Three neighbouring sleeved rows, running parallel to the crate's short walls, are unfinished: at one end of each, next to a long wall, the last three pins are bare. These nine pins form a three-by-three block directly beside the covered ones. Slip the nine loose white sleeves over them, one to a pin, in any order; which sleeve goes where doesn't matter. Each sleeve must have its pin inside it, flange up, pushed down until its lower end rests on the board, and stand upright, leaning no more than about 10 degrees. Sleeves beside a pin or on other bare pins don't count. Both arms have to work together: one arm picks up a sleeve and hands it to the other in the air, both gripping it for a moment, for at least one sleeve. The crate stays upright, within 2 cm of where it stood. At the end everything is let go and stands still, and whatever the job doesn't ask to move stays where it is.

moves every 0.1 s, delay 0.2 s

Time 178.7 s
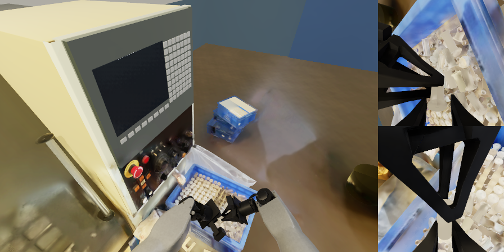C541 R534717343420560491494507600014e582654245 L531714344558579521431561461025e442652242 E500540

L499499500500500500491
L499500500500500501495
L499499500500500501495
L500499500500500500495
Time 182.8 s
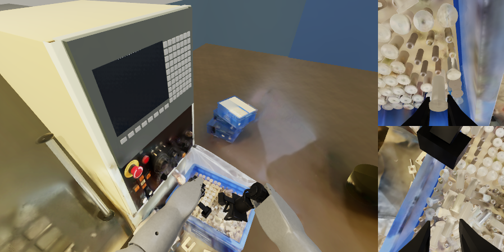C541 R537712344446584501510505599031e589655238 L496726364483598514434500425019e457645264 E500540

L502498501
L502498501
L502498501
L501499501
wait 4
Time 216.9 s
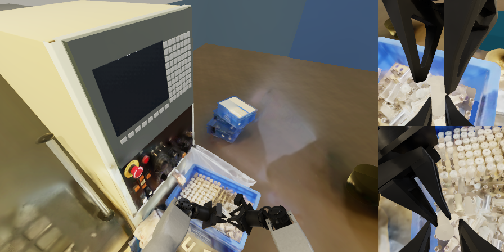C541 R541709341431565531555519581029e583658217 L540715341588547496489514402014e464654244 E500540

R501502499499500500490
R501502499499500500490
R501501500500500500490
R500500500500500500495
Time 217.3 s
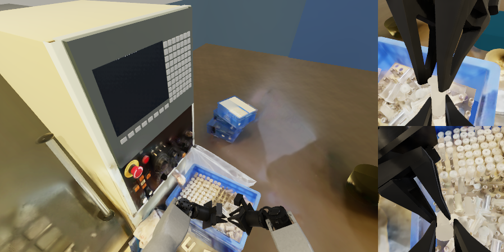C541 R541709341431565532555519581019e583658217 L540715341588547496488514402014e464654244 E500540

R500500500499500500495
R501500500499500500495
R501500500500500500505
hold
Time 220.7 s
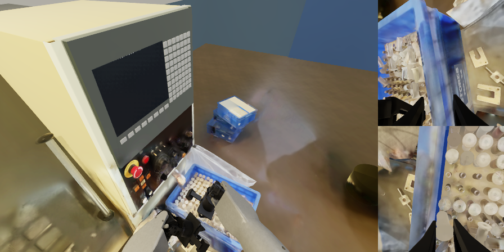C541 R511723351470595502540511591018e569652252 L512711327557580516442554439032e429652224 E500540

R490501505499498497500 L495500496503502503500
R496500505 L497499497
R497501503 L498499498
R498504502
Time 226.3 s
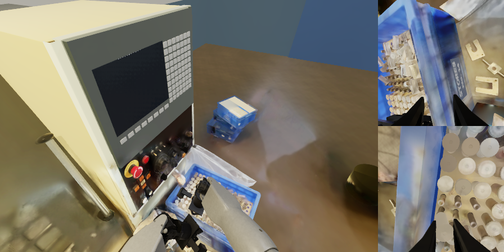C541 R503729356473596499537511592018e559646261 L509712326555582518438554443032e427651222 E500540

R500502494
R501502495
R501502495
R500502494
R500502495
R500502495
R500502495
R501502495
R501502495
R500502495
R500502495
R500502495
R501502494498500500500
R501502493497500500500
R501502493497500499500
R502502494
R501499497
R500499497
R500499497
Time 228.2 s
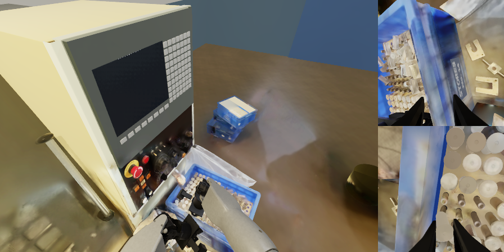C541 R503730355474597498537512592018e559647261 L509712326555582518438554443032e427651222 E500540

R500498497
R500498497
R500499497
R500499498
R500499498
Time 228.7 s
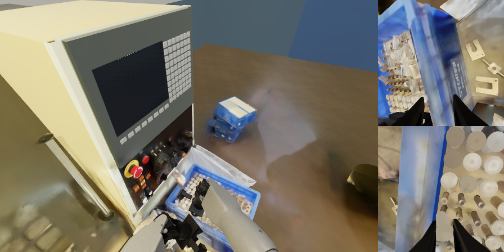C541 R504730355475597498537512592018e559647261 L509712326555582518438554443032e427651222 E500540

R500498498
R500499498
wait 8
R500502499498500501500
R500506500497500502500
R500509500497500502500
R500512500498500501500
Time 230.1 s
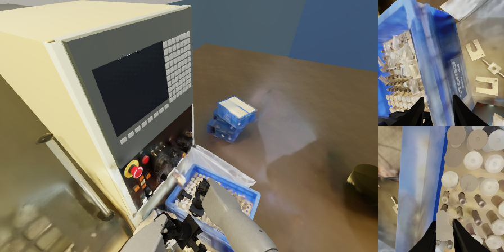C541 R504731355474596496537514592018e559646262 L509712326555582518438554443032e427651222 E500540

R500511500500499500514
R501511498501499499506
R501508498
R497499503
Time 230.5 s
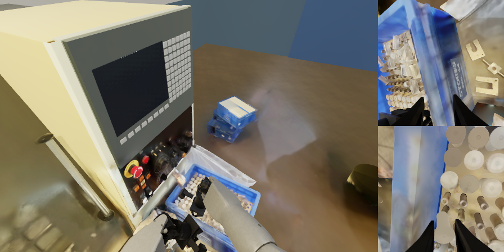C541 R505733354472596492537519591024e558645265 L509712326555582518438554443032e427651222 E500540

R497498505
R497497505
R497497505
R505485504
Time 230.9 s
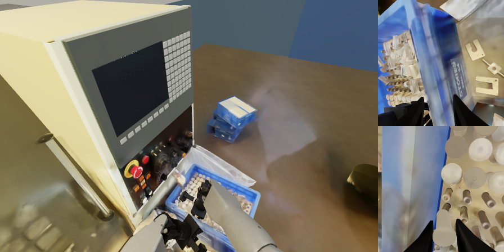C541 R506735353473596491537519591024e558645264 L509712326555582518438554443032e427651222 E500540

R514473502
R526473496502501500500
R536481494505503499500
R538488492506504498500
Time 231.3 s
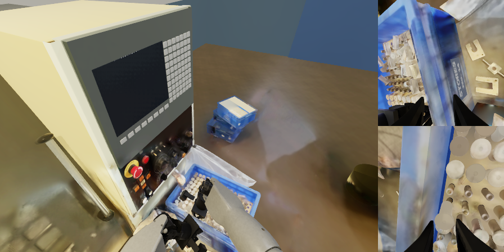C541 R507730352472596491536519591024e562647261 L509712326555582518438554443032e427651222 E500540

R539492490505504498500
R539491493505503498500
R537489496505503499500
R539491497506503498500 L508499508
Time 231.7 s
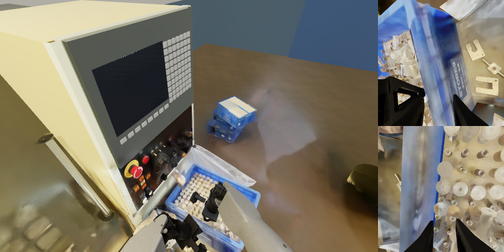C541 R519726348473596497540514591024e574652251 L509712326555582518438554443032e427651222 E500540

R540492496506504498500e515506473 L516499516
R537493495505503498500e510506474 L520497520
R531496494505503499500 L521493521
R522497495504501500500 L516495517
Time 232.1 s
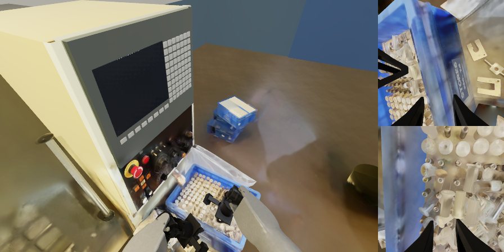C541 R535724346475597505545507589024e582655242 L512713328554582518438553442032e429651225 E500540

R522497498504501500500 L512497514
R522496502504502499500 L510499510
R520495505504502499500e498501490 L509499509
R512495503503501499500e493502492 L507499507
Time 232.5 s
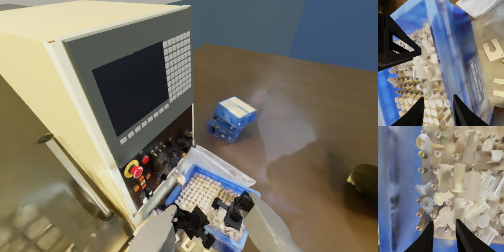C541 R542725342475597508546505589024e585656235 L517711334555581518438554443032e434652230 E500540

R503498503 L504499504
R494499504 L501498502
R497501507 L500499501
R499501508
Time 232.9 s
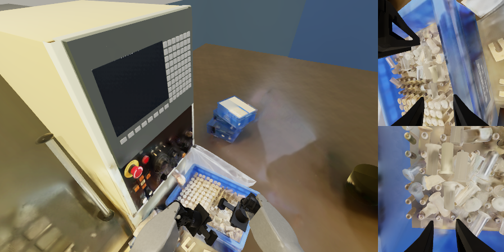C541 R547725342476597510548502588024e584657232 L519711336555581518439555443032e436653232 E500540

R500503507e487500501
R501500507e487500501
R499497506
R499496504
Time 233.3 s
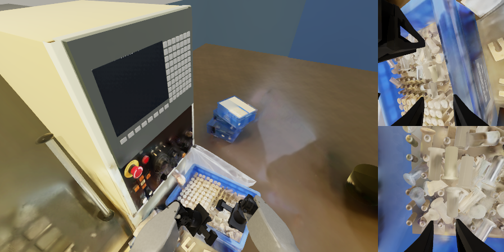C541 R546728342476597511547502588024e582657232 L519711336555581518438554443032e436653232 E500540

R503496505
R503496505
R503497504
R502497503
R502498502
R501498502
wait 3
R501501503
R501504505
R501504505
R499503504
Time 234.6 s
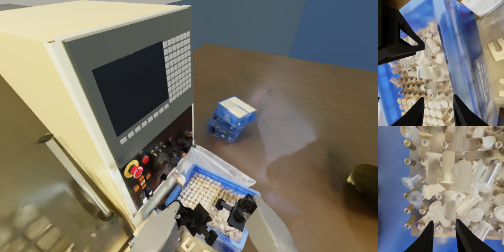C541 R546728343476596511547502588024e579657232 L520711336555581518438554443032e436653233 E500540

R497504503e490499501
R495506502e488500501
R494506501
R495504500
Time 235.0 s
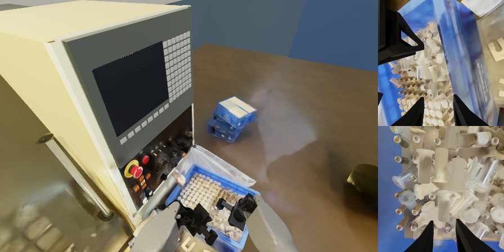C541 R547730345477597512548501588024e578657234 L520711336555581518438554443032e436653233 E500540

R497501501
R498499502
R498499501
R498499501
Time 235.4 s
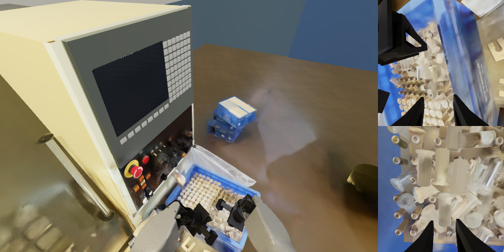C541 R546731345477597511548501588024e576657234 L520711336555581518438554443032e436653233 E500540

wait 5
R499503500
R499506500501501500500
R498507500
R497507499
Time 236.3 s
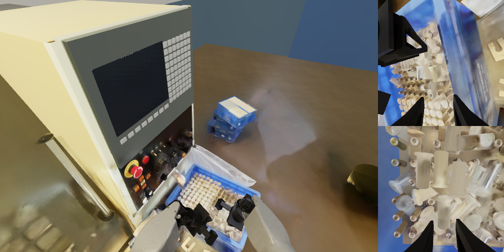C541 R546732345477597512548501588024e576657234 L520711336555581518438554443032e436653233 E500540

R499508499
R500508499500500499500
R501503500
hold
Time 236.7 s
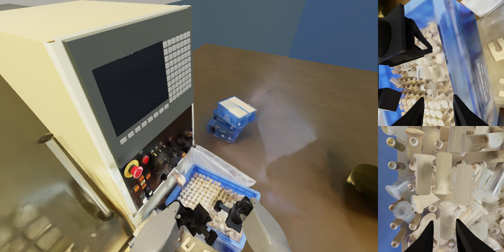C541 R545735345477597512548500588024e574657234 L520711336555581518438554443032e436653233 E500540

hold
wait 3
R500499501500500500495
R500499501500500500495
R500499500500500500490
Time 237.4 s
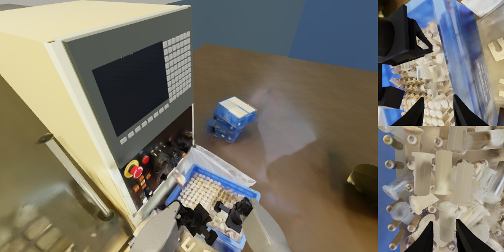C541 R545736345477597512548500588023e574657235 L520711336555581518438554443032e436653233 E500540

R500500500500500500490
R500500500500500500492
R500500499499500500493
R500500499499500500495
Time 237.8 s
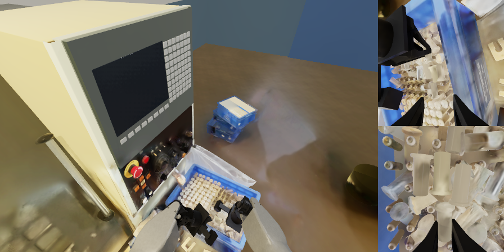C541 R545736345477597513548500588014e574657235 L520711336555581518438554443032e436653233 E500540

R500500500500500500495
R500487500500500500505
R500475499
R499474501501496506500
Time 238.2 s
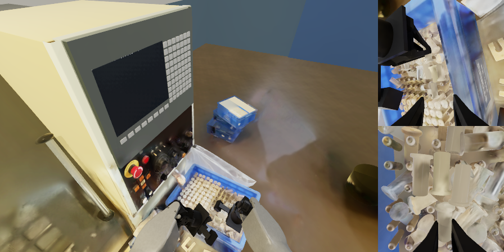C541 R545736345477597512548500588014e575657235 L520711336555581518438554443032e436653233 E500540

R501480502503492513500
R502486501503491516500
R504488499503491515500
R498489496502490515500
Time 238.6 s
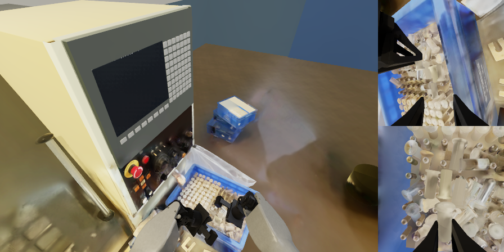C541 R542726347465593512541504591014e577657235 L520711336555581518438554443032e436653233 E500540

R496489497502490515500
R495491497502490515500
R494492497502490515500
R496491499502490515500
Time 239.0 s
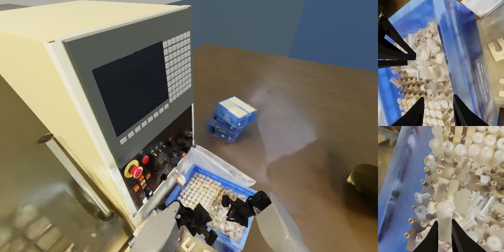C541 R541722345443582508526508596014e581656235 L520711336555581518438554443032e436653233 E500540

R494490501503490515500
R494492501502492514500 L506496507
R494494500501493512500 L510493514
R495496500501494509500 L513490517
